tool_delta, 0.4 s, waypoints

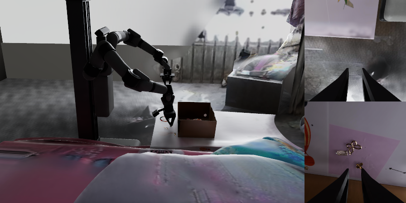R 120 794 1758, 15 99 -1, -12 3 99, 20. L 110 648 2095, 0 100 0, -100 0 8, 20. Camera 819, 0 34 94, 100 0 0

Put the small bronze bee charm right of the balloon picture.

R498501499499500500501 L501500500499500500501
